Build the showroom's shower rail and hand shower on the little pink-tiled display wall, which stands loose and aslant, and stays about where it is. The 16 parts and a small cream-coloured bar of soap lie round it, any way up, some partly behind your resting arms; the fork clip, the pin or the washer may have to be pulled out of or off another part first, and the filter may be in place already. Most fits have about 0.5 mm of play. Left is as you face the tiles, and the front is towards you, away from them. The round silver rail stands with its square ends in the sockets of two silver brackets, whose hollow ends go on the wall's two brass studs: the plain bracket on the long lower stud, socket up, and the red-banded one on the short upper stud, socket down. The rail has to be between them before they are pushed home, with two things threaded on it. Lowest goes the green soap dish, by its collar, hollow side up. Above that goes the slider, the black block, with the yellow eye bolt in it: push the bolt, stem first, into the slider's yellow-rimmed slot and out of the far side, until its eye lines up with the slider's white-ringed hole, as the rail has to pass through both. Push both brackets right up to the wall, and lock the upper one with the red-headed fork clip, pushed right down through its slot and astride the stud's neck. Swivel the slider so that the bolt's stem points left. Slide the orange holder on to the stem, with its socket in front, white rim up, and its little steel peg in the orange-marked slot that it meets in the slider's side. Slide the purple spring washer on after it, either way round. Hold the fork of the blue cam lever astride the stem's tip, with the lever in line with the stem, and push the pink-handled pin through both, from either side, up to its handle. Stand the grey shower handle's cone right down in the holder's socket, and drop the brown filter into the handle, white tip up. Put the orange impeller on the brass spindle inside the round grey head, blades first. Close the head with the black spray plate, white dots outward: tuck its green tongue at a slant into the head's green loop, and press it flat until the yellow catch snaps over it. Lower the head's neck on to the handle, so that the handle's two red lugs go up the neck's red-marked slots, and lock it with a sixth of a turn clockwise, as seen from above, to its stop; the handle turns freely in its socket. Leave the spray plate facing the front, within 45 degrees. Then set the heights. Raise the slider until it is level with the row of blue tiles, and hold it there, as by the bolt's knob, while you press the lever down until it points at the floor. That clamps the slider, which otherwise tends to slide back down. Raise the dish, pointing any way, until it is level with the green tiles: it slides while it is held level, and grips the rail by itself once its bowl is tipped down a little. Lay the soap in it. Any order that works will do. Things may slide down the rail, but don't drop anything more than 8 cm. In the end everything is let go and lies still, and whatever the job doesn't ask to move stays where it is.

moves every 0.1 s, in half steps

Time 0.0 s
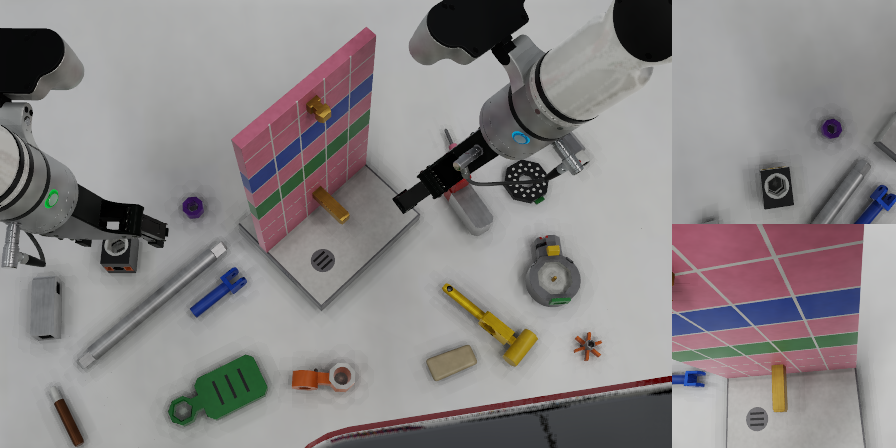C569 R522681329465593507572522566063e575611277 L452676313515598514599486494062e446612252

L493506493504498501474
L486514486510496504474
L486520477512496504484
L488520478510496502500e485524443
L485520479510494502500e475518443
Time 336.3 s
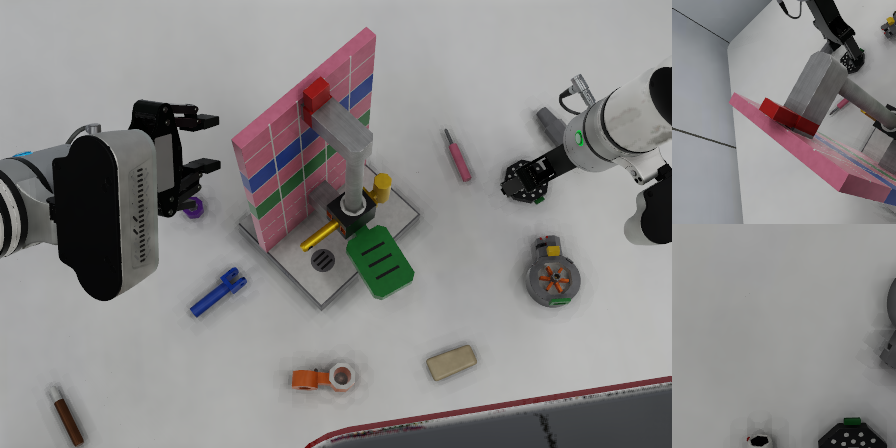C569 R554704342487597522414500449060e592602283 L474653326549567556498565424030e403573244

R496510501
R498510502
R498508502
R498506502
R498504502
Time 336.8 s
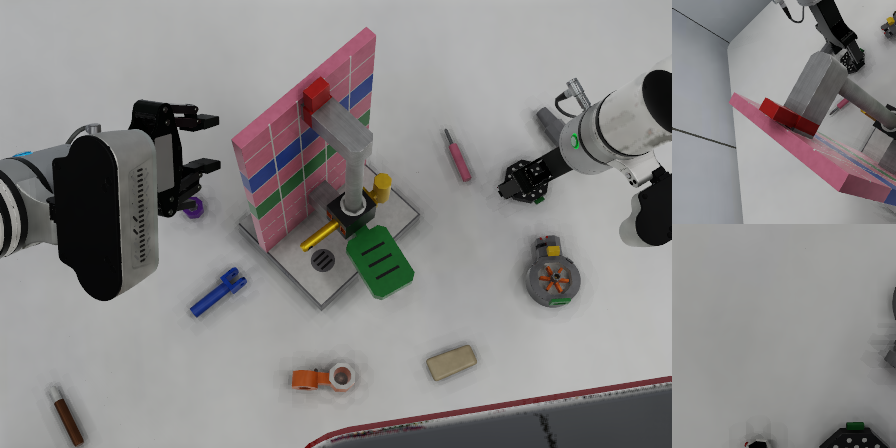C569 R554706343487597522414500449060e590603283 L474653326549567556498565424030e403573244

R498504502
R498504502
R498506502
R498506502
R496506501
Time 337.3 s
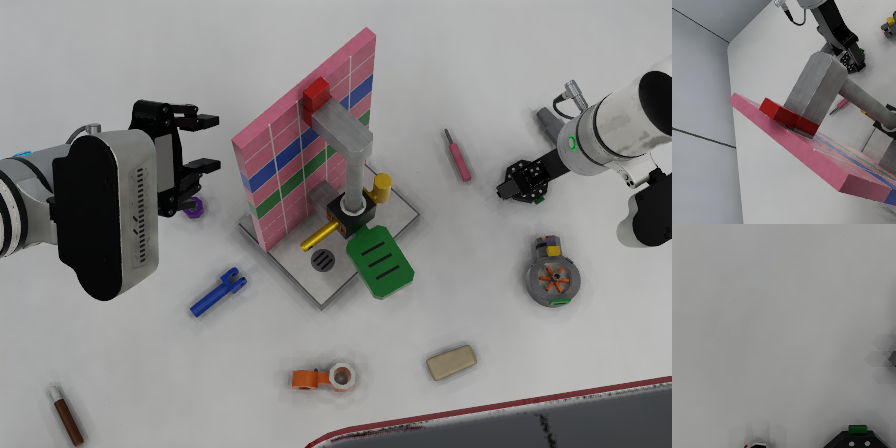C569 R554708343487597522414500449060e588603284 L474653326549567556498565424030e403573244

R496504501
R496504501
R498506502
R498506502
hold
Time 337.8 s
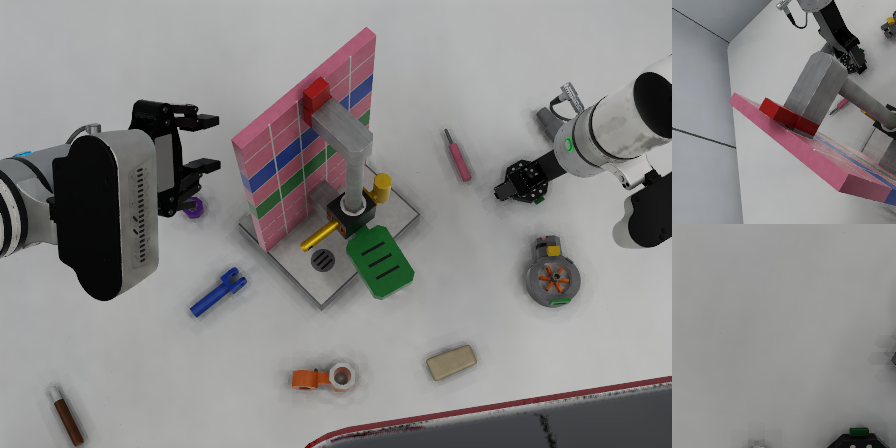C569 R554709343487597522414500449060e587603284 L474653326549567556498565424030e403573244

hold
hold
hold
R500500500500500500460
R500500500500500500460
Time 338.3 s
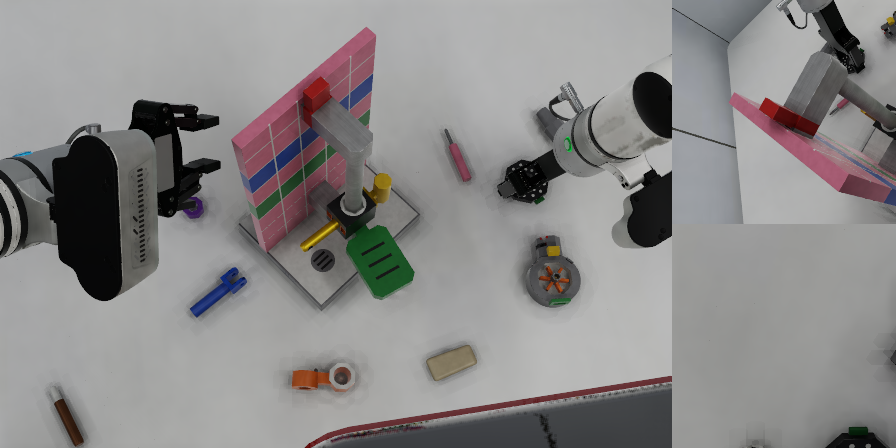C569 R553709343487597522414500449048e586603284 L474653326549567556498565424030e403573244

R500500500500500500460
R500500500500500500460
R500500500500500500460
R500500500500500500460
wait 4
R500480500
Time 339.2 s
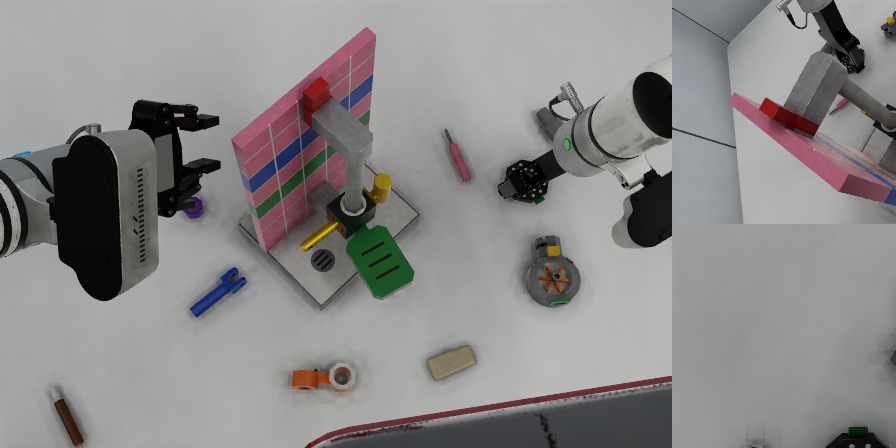C569 R553708343487597522414500449048e587603284 L474653326549567556498565424030e403573244

R500462500
R508456501502500500490
R512460498504502499490
R513458482510508500490
R513454470518514503490
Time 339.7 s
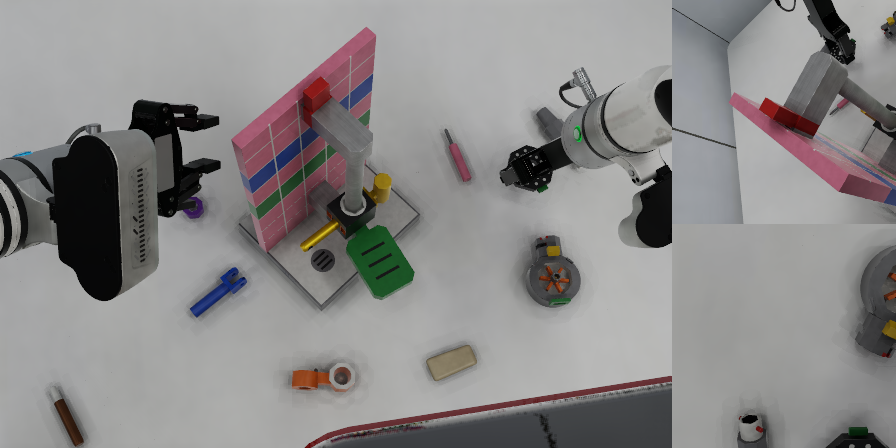C569 R552697341486595528411501454048e597602281 L474653326549567556498565424030e403573244

R518468466514510502490
R517482470510506500490
R513486474510506500490
R509488471508506501490
R511488473508508501490
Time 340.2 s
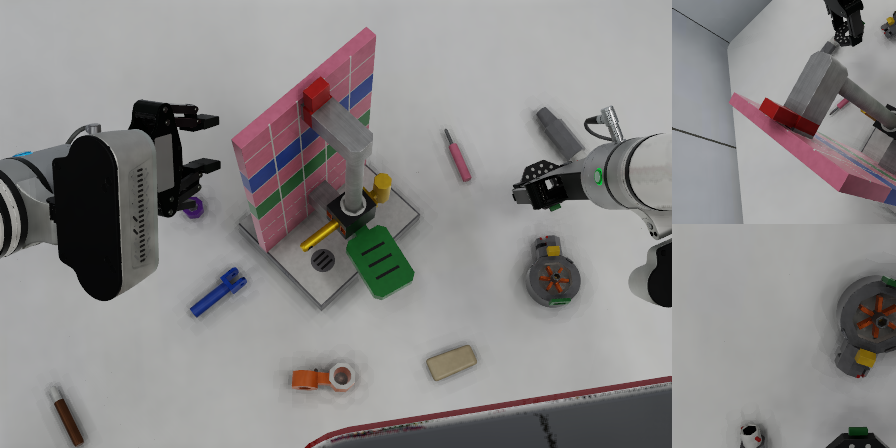C569 R554692334486591539408503461048e607605271 L474653326549567556498565424030e403573244

R510490477508506501490
R509494473508506501490
R507496471508506501490
R506498466508506503490
R505498468508508503490
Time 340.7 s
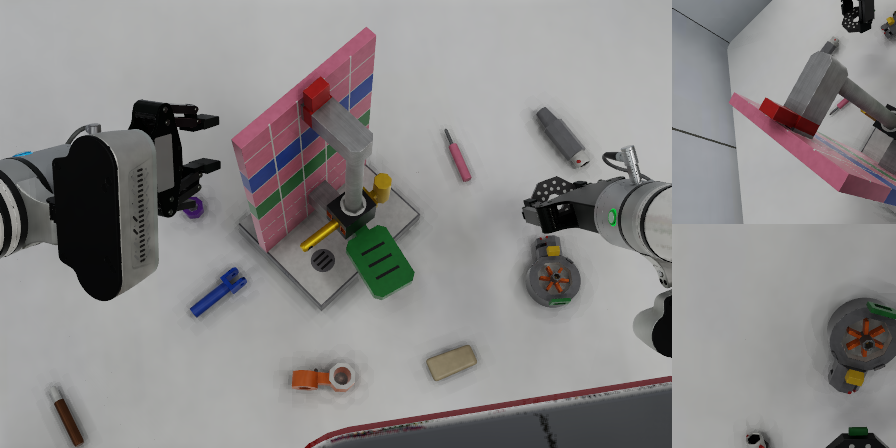C569 R556690328487588546406504467048e610609261 L474653326549567556498565424030e403573244

R506498466508508503490
R503496470508506503490
R505502470508506503490
R505506470510508504490
R503508468509508506490
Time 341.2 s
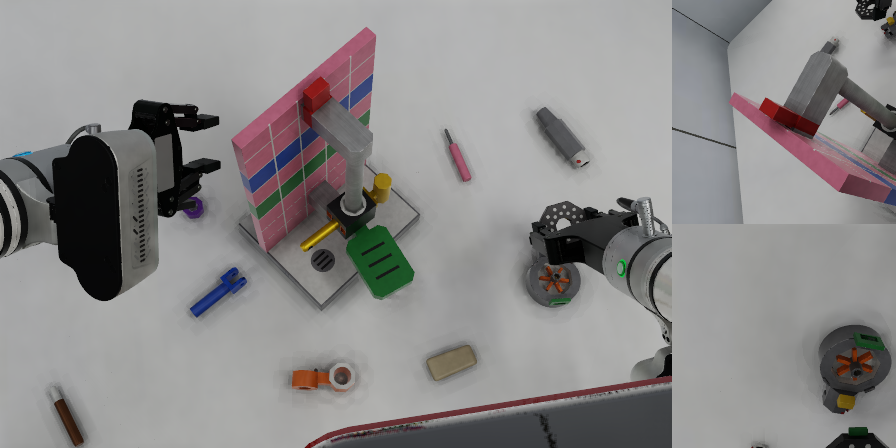C569 R557690322488583554404503473048e611613248 L474653326549567556498565424030e403573244

R501506470509508506490
R502506476508506503490
R501510480508506503490
R503512484507506505490e496504463
R503516482505506505490e496502465
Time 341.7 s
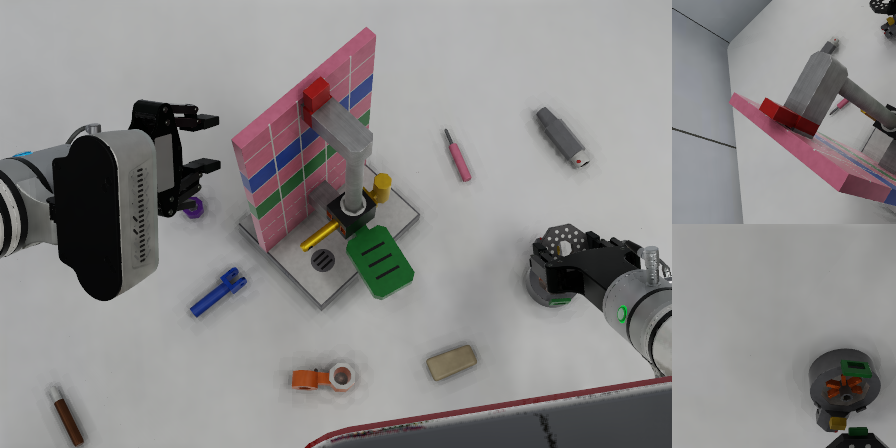C569 R557692317487578561402501479048e610615236 L474653326549567556498565424030e403573244

R504512487506504501490
R502512486506504501490
R500508490
R501510494
R500510498502502502490
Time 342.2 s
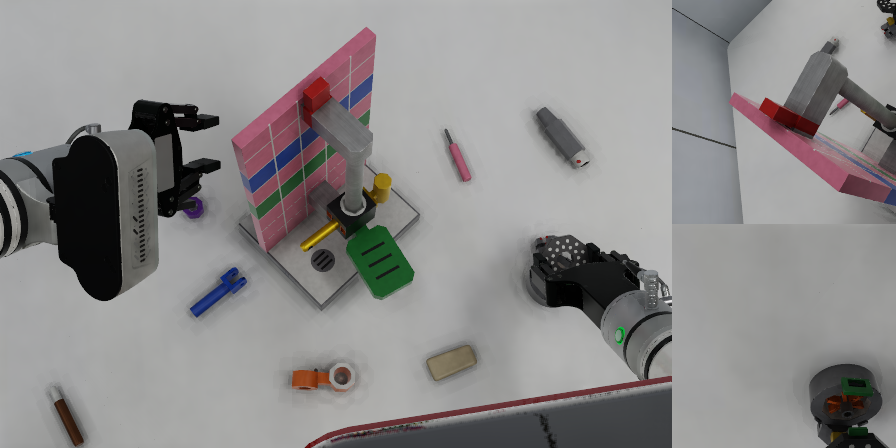C569 R558694315488576564402500481048e608616231 L474653326549567556498565424030e403573244

R501512496
R501510496
R500508498
R502508498
R502508498
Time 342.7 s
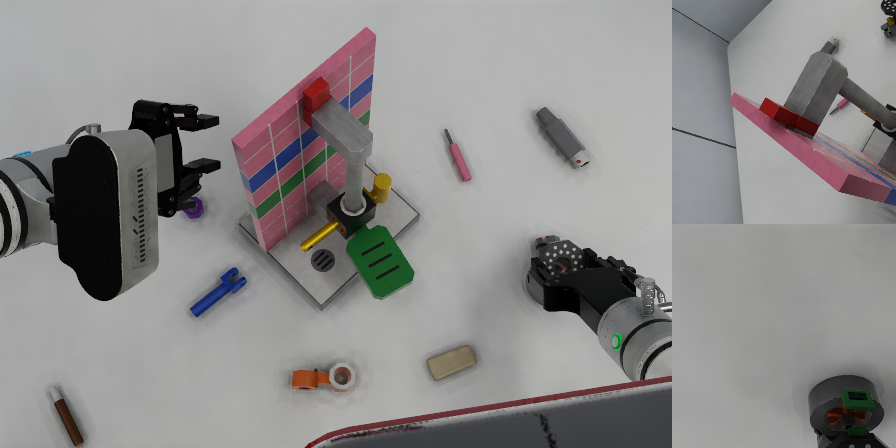C569 R558696314488576564402500481048e607616229 L474653326549567556498565424030e403573244

R502506498
R500506500
R502506500
R502506500
R500506500
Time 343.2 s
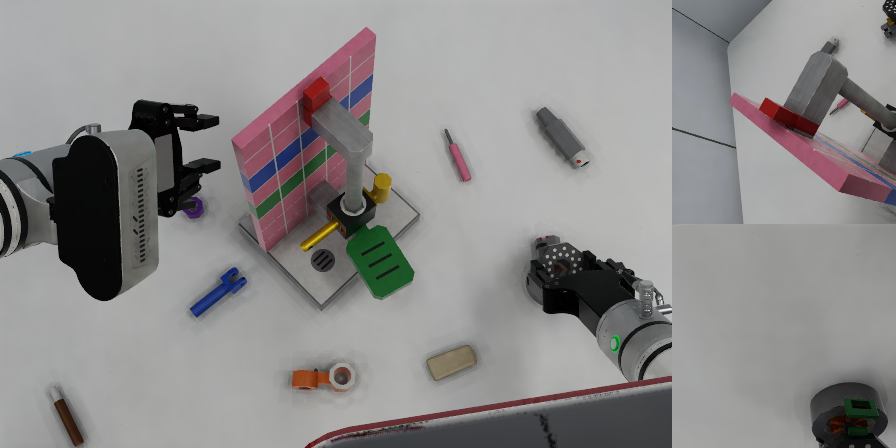C569 R558698314488576564402500482048e606616229 L474653326549567556498565424030e403573244

R500506500
R500506500
R502506500
R500506500
R502506500
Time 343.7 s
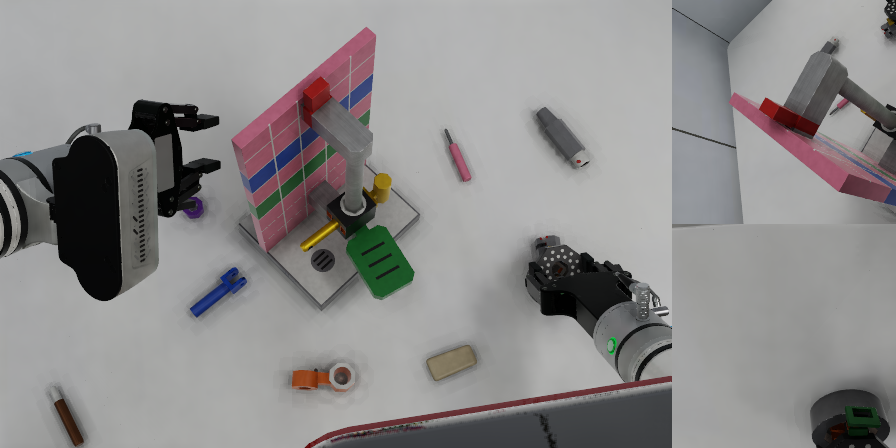C569 R558700314488576564402500481048e605617229 L474653326549567556498565424030e403573244

R500504500
hold
hold
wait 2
R502502498
R502506498496500499490
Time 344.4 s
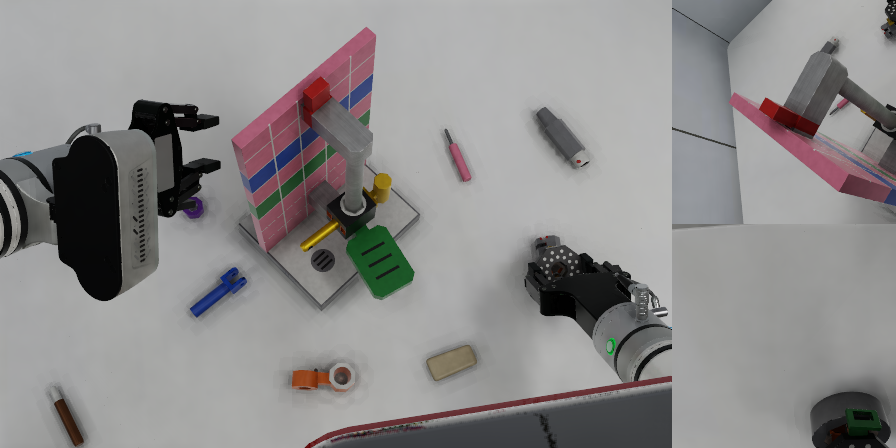C569 R558700314488576564402500482048e605617229 L474653326549567556498565424030e403573244

R500508498494500499490
R502504500
R502502498496500497490
R505504497
hold
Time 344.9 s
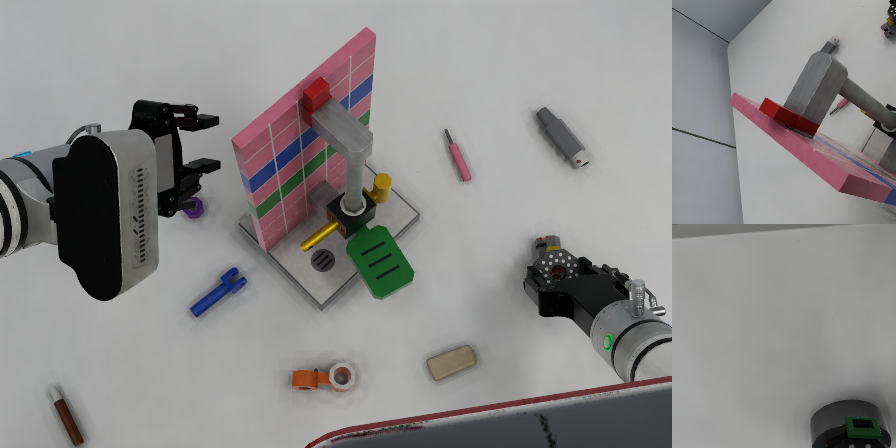C569 R558701314489578561402500482048e605617232 L474653326549567556498565424030e403573244

R498502498496500499490
R496502497
R496502497
R496502499496500499490
R494502499494500499490
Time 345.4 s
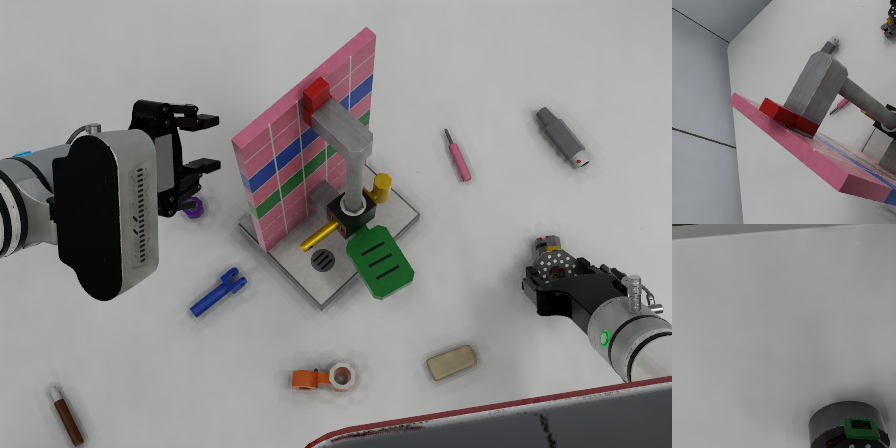C569 R557702314490580559402500482048e605618234 L474653326549567556498565424030e403573244

R496504497490510498490
R501504496486518498490
R501504496484520499490
R500502498486520500490
R498502500492512501490e491502527
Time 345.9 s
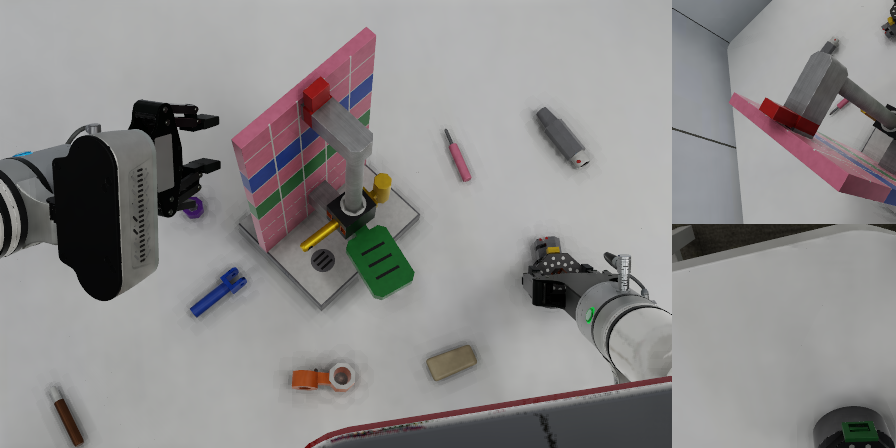C569 R558702313498586551400500497048e600620239 L474653326549567556498565424030e403573244

R494500499e503498519
hold
R504500501
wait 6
R500502498492502499490
R501504496482504499490
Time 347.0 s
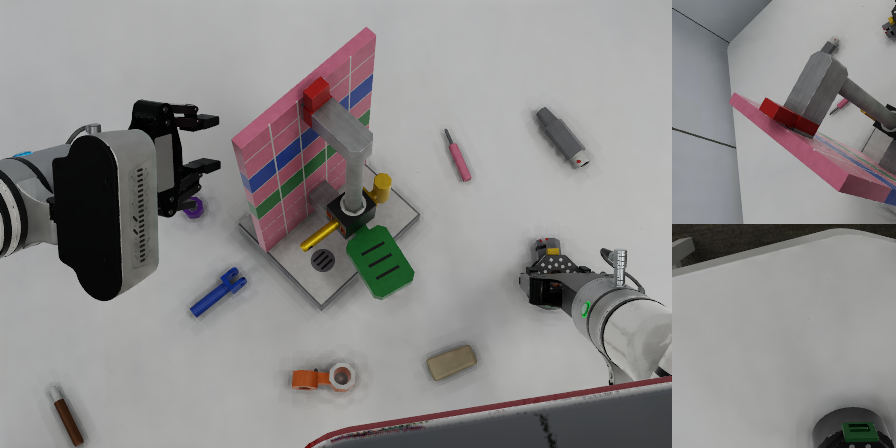C569 R558703313500588547400500499048e600620243 L474653326549567556498565424030e403573244

R500506500478504500490
R498506500476502500490
R500506502478500500490e502486563
R500506502480500501490e502484559
R502504502484500499490
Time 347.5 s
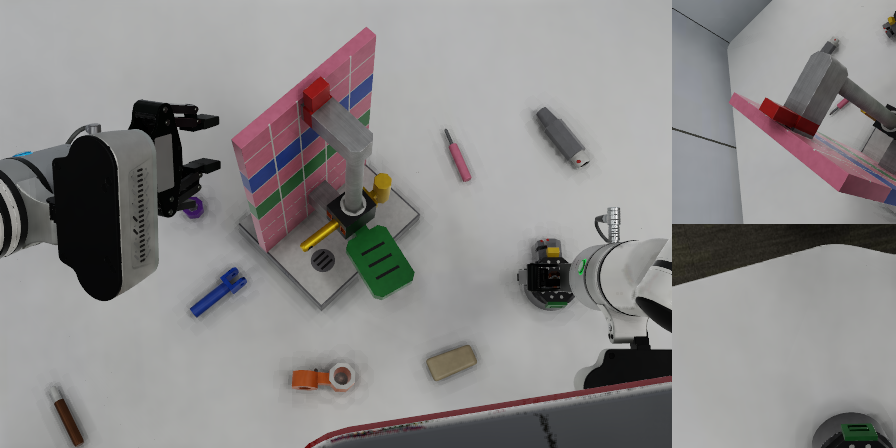C569 R557704313500596529400500500048e599617256 L474653326549567556498565424030e403573244

R500504502488500500490
R500502500494500499490
hold
hold
hold
hold
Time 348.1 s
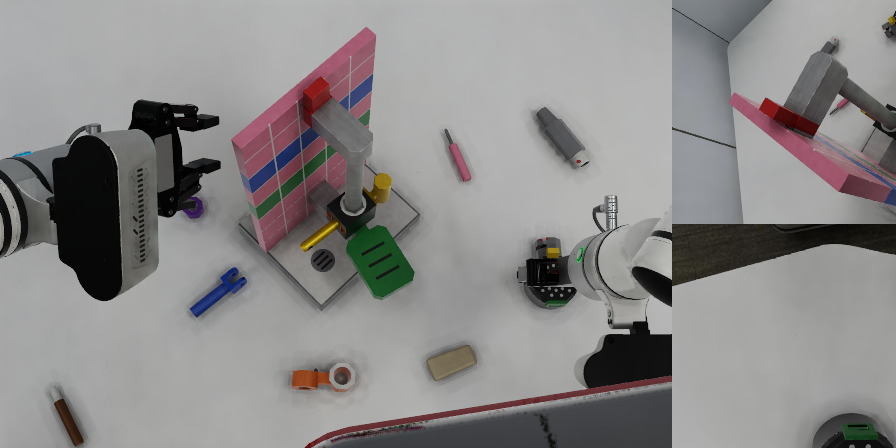C569 R557704313500597525400500500048e598616259 L474653326549567556498565424030e403573244

R500502498498500500514
R500502498498500500512
R500502500500500500510
hold
hold
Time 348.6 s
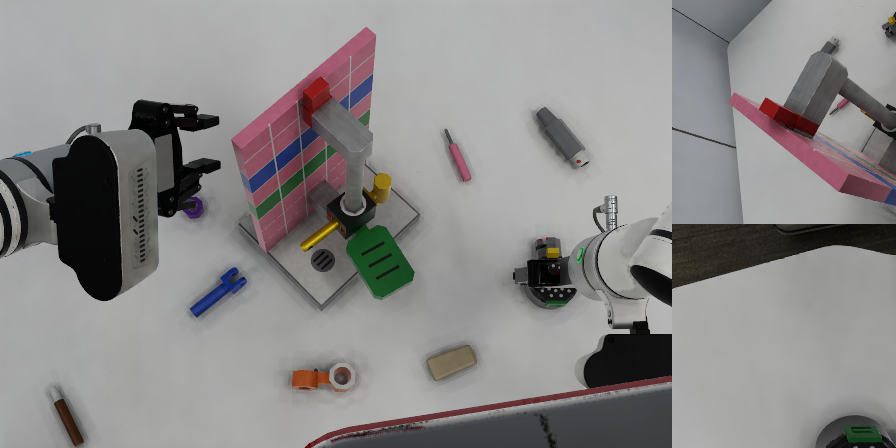C569 R558705313501597525400501500058e598616260 L474653326549567556498565424030e403573244

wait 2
R499480496
R500460490
R504456488500504502500
R504462488497508504500
R496468487497520508500
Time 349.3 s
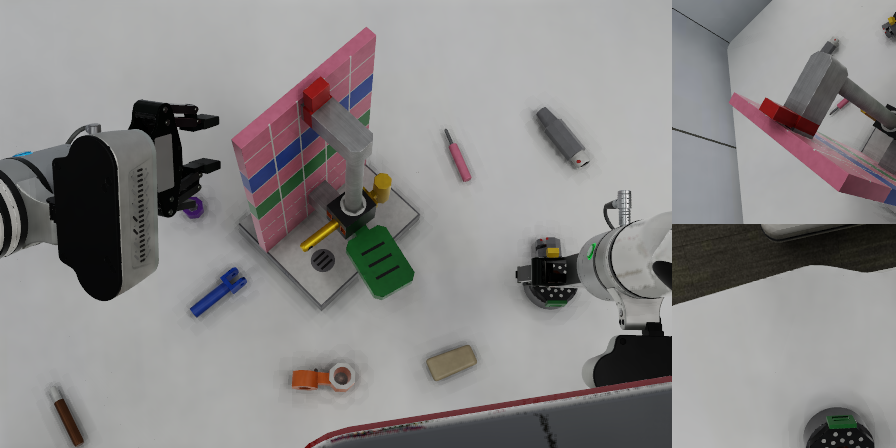C569 R556696310499597524400497505058e599616259 L474653326549567556498565424030e403573244

R488470486496530512500
R479476482493534515500
R475480482491534515500
R473486481492530513500
R473490481494526513500e494502499
